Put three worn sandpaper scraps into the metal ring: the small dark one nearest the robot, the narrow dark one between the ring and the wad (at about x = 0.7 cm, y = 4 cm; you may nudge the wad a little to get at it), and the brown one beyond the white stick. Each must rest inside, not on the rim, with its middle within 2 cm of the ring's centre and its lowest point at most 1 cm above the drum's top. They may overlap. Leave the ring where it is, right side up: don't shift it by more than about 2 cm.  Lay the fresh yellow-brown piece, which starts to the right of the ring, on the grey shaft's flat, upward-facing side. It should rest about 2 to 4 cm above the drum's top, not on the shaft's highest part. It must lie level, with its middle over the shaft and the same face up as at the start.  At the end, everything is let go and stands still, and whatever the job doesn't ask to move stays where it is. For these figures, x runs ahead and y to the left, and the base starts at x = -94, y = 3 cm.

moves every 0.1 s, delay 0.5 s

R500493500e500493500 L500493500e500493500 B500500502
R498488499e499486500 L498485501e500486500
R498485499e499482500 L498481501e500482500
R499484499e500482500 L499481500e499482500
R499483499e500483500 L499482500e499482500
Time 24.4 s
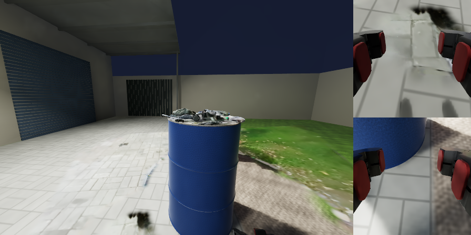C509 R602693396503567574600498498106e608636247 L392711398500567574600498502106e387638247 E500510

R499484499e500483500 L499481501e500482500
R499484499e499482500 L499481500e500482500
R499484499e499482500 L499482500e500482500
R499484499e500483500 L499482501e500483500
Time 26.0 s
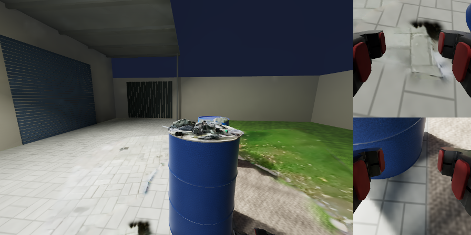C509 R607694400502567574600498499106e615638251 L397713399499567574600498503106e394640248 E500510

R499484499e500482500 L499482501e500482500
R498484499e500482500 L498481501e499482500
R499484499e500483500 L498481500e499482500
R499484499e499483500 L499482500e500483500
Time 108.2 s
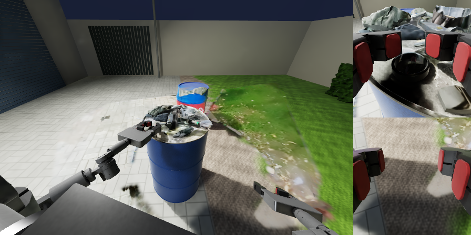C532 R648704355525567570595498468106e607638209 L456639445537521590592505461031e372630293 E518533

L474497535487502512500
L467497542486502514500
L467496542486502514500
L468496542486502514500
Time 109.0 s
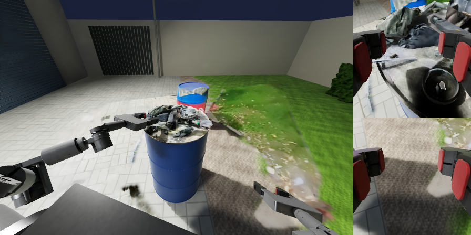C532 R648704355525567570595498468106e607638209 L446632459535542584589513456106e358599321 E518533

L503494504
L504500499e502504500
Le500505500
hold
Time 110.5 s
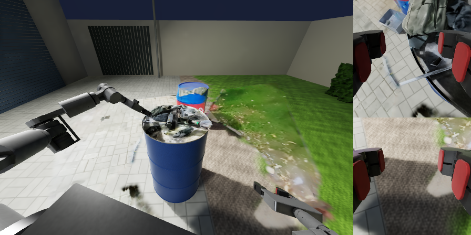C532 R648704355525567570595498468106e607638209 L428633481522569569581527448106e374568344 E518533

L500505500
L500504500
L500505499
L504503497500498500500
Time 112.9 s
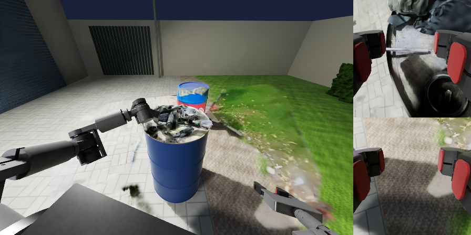C532 R648704355525567570595498468106e607638209 L445639463490568573594530485105e402585346 E518533

L500499500
L500495498
L499492497
L503489506499510499500
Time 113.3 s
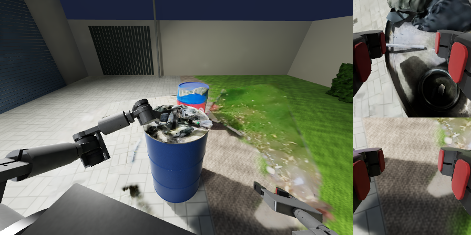C532 R648704355525567570595498468106e607638209 L446639461489568572595530486106e405587345 E518533

L508486515499520497500e464497498
L507484518499522495500e460494497
L508485518498522495500
L505492510499512497500
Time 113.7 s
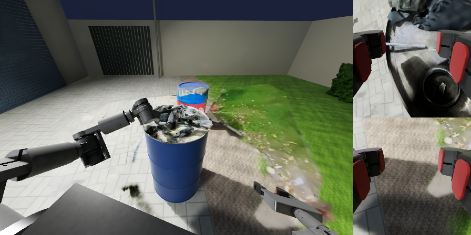C532 R648704355525567570595498468106e607638209 L446638460489569572594530486106e403587346 E518533

L501496503
hold
hold
hold
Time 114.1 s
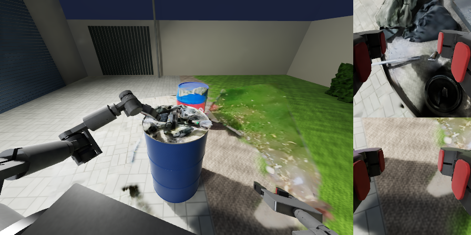C532 R648704355525567570595498468106e607638209 L450633465512570570587526459106e392585345 E518533

L491509500502499504500
L480518502504497507500
L486517501502498505500
L495511500
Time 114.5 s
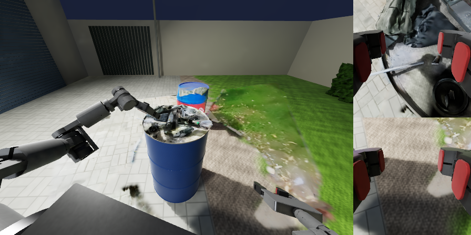C532 R648704355525567570595498468106e607638209 L450631468518570569586524454106e388583345 E518533

L499508500
L500508501
L500508500
L499506500
L499505500
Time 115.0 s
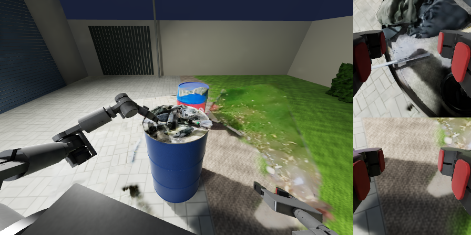C532 R648704355525567570595498468106e607638209 L446638467512569571584531456106e387586344 E518533

L500505499
L500504494500497500500
L501503489500493500500
L502503484499491502500
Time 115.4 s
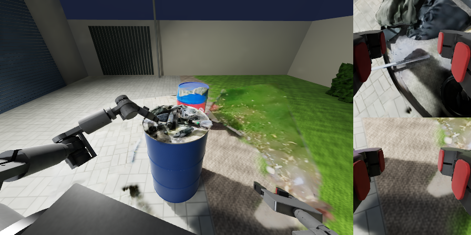C532 R648704355525567570595498468106e607638209 L446639468513568572585530457106e387588343 E518533

L504502480499489502500
L505502479500488501500
L507502480500488501500
L508502480500488501500
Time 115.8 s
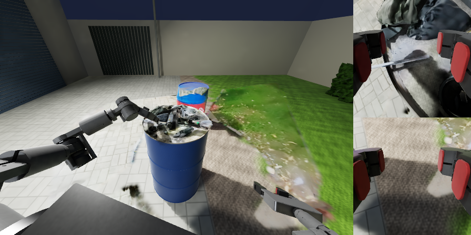C532 R648704355525567570595498468106e607638209 L446639467510567573588529461106e388589343 E518533

L509502481499489501500
L511502481499489501500
L512502481499488501500
L511502480499488501500
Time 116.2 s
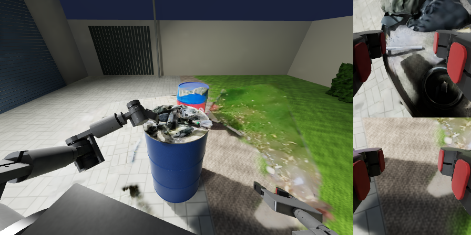C532 R648704355525567570595498468106e607638209 L447639460496567574593529478104e399591343 E518533

L511502479500489501500e542497491
L510502478500489501500e541495489
L509502478499488501500
L509502478499489501500
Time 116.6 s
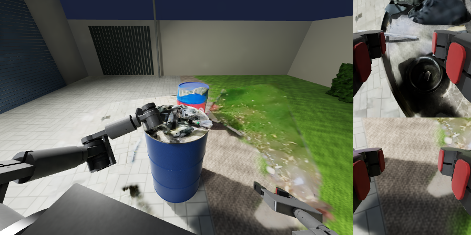C532 R648704355525567570595498468106e607638209 L451639452482567572596529496101e415591343 E518533

L510501478499489501500
L511502480499492501500
L512501483499496501500
L512502487
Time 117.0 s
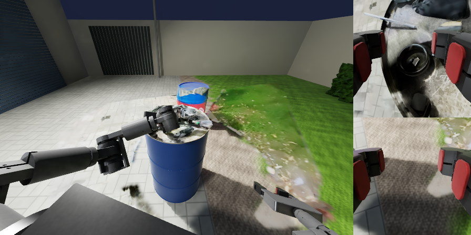C532 R648704355525567570595498468106e607638209 L455639443467567567594529518102e434587339 E518533

L514502489
L515502495
L516503500
L511502500
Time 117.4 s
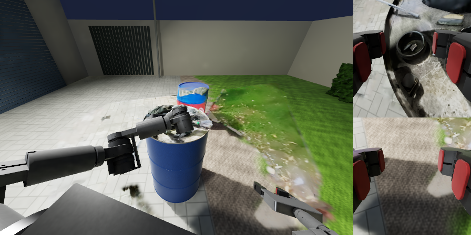C532 R648704355525567570595498468106e607638209 L458639436458566562591529530103e446581335 E518533

L505501499
L501501498
L501500498
L500500499
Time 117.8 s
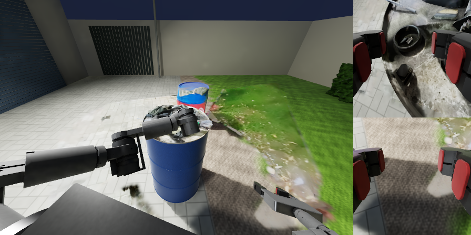C532 R648704355525567570595498468106e607638209 L463639433457566562590530531100e452577332 E518533

L500500499
L501496498
L501493497
L507496499506510497500
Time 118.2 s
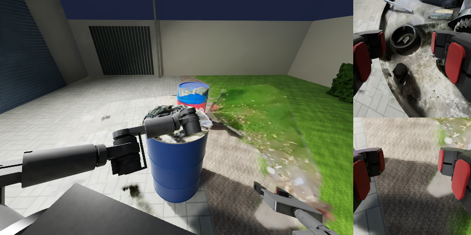C532 R648704355525567570595498468106e607638209 L465639433457566561590530530101e454574331 E518533

L512499502514518494500
L511503501517523492500e423588504
L508505499517523492500e419579492
L507503501517522492500e420563483
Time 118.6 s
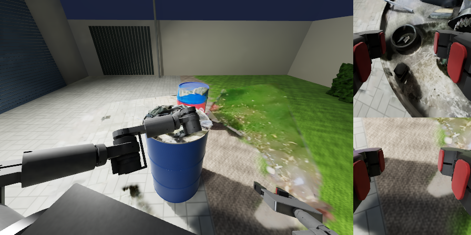C532 R648704355525567570595498468106e607638209 L465639432457567561590531530106e452577332 E518533

L507503503516521493500
L510502503516520493500
L510502503515520493500e420525466
L506500502509512497500e456516474
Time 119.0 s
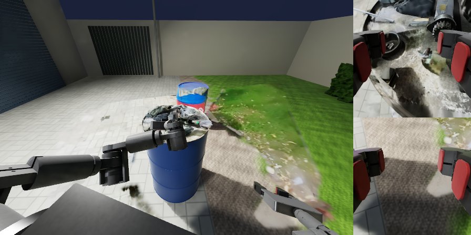C532 R648704355525567570595498468106e607638209 L472638433481558580598518510106e431599334 E518533

L499504499502503500500
hold
hold
hold
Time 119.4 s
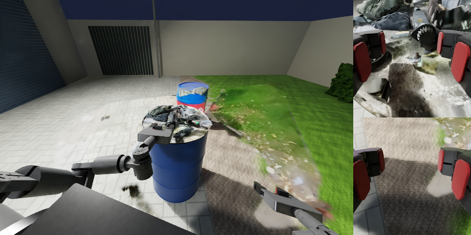C532 R648704355525567570595498468106e607638209 L478639435519534592597506478106e397617326 E518533

L506499502507509497500
L511499503514518494500
L507502500509512497500e465501478
L501503498502503500500e494506487
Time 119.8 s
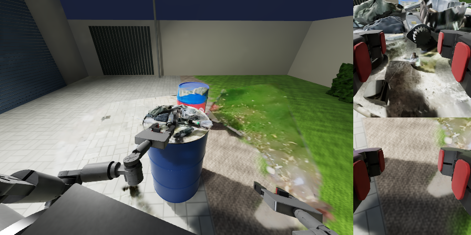C532 R648704355525567570595498468106e607638209 L478639434522532592597506475106e385620320 E518533

hold
hold
hold
hold
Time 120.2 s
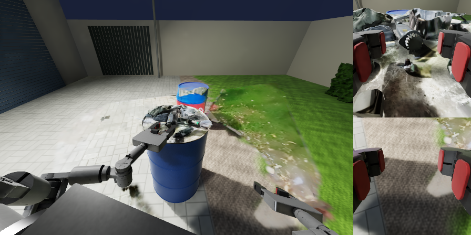C532 R648704355525567570595498468106e607638209 L479639436535520591593504463106e375619317 E518533

L499499500500500500460
L497499500500500500460
L498504502500500500481
L500509503500500500486e505510489
L501509503500500500512e507511488
L502508502
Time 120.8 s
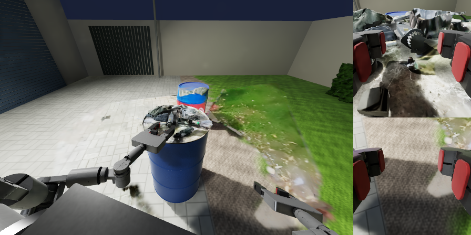C532 R648704355525567570595498468106e607638209 L480639436537519591592505462086e374621314 E518533

L501507502
L500506501
L500505500500500501505
L500503500e503505493
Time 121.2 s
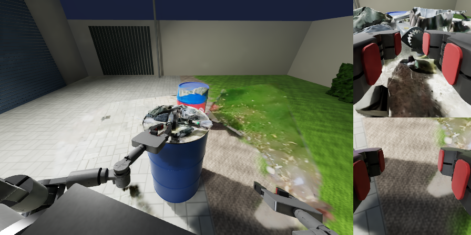C532 R648704355525567570595498468106e607638209 L480641436537519591592504461050e374622312 E518533

L500503500e502505492
L500504499
L500503500500500499507
L500503500
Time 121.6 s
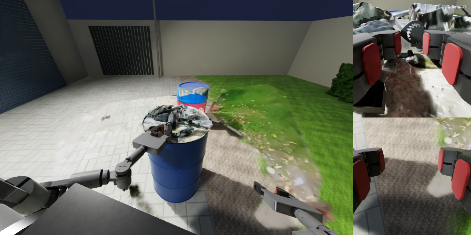C532 R648704355525567570595498468106e607638209 L480644437537519591592505461050e376624310 E518533

L500503500
L500503500
L500504500
L500504500
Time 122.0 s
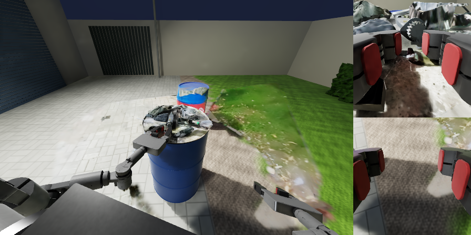C532 R648704355525567570595498468106e607638209 L480645437537519591592505461049e376625309 E518533

L499503499
L499502499
L500502500
hold
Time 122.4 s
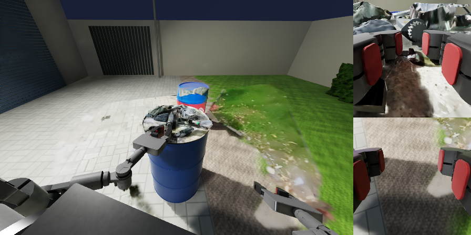C532 R648704355525567570595498468106e607638209 L480645438537518591592505462048e377626308 E518533

L500502499
L499502499
L499502500
L500502500
L500502500
L500502500
L500502499
L499502499
L499502500
L499503499
L498503497
L497502497
L498503497
L499503497
L499502497
L499502498
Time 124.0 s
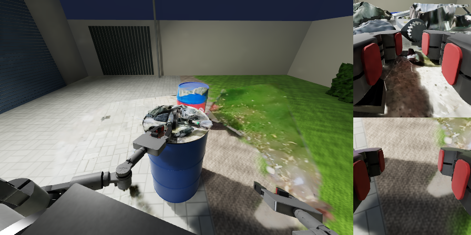C532 R648704354525567570595498468106e607638209 L480645437537517591592505462048e377626308 E518533

L499502499
L500502499
L500502499
L500503499
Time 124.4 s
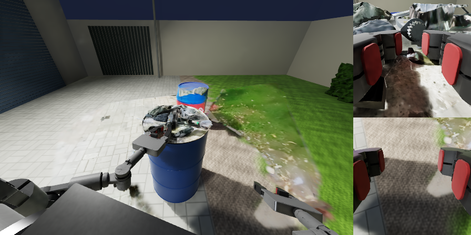C532 R648704355525567570595498468106e607638209 L479645436537517591592505462048e376626307 E518533

L500503499
L499502499
L499502500
L500502500
L500502499
L500503499
L500502500
L500502499
L499503499499500500460
L499502500499500500460
L500500500500500500496
L500500500500500500500
L499505499
hold
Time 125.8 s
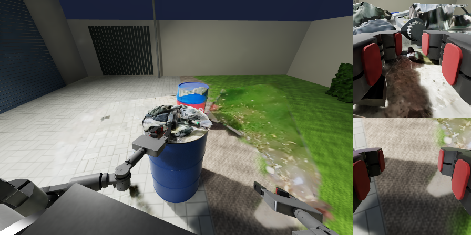C532 R648704355525567570595498468106e607638209 L479645436537517591592505462031e376626307 E518533

hold
hold
L500499500
L500497500
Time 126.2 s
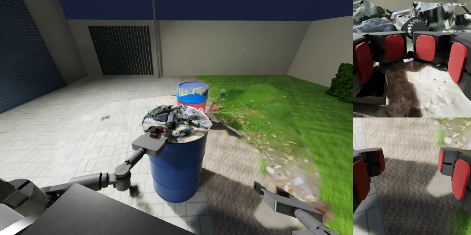C532 R648704355525567570595498468106e607638209 L479646436537518591592505462002e375626307 E518533

L500493500
L500490500
L500485500
L499480501
L487483508
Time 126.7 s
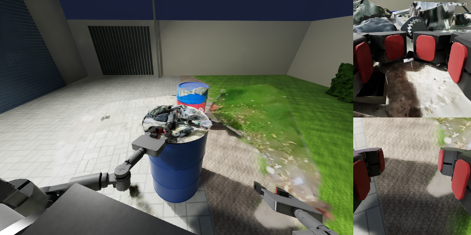C532 R648704355525567570595498468106e607638209 L479646436537518591592504462002e375626307 E518533

L476488515
L471493518499500501499
L470496518
L470498518499500501499
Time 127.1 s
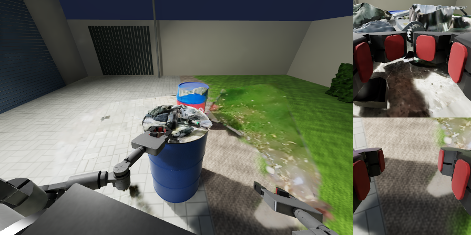C532 R648704355525567570595498468106e607638209 L479642436537519591592504461002e374624308 E518533

L470499519
L479504513e489494496
L489508506
L496505502
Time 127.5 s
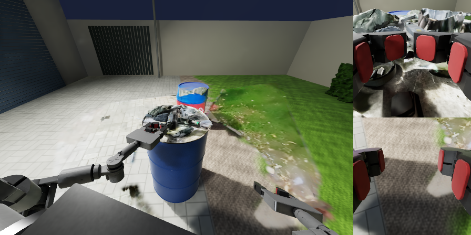C532 R648704355525567570595498468106e607638209 L469638441537520591592505461002e367618311 E518533

hold
hold
hold
L500497500499500500540
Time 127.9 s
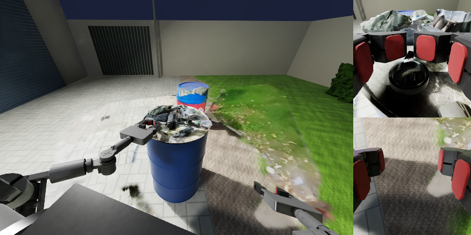C532 R648704355525567570595498468106e607638209 L458638449536520591592505462002e360613311 E518533

L500497500499500500540
L499492501500500500540
L500488500500500500540
L500483500500500500540
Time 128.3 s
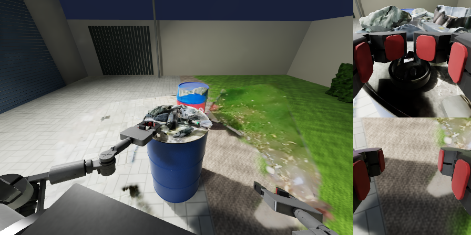C532 R648704355525567570595498468106e607638209 L458640448537521591592505462002e360614310 E518533

L500480500500500500527
L505483489491501503514
L511486477481502506500
L511489473478501508500
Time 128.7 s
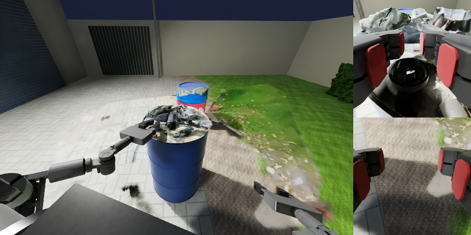C532 R648704355525567570595498468106e607638209 L458638448537522590592504461065e359611312 E518533

L510486473478501508500
L512483473478501507500
L514484471478501507500
L510489483488501504500e525481518
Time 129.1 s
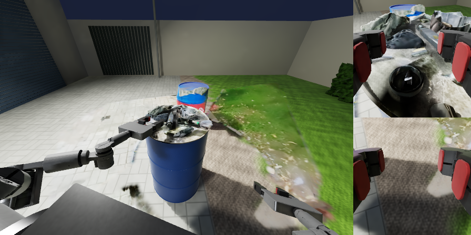C532 R648704355525567570595498468106e607638209 L460630445537531588592503460106e357601320 E518533

L505495494497501500500e508502504
hold
hold
hold
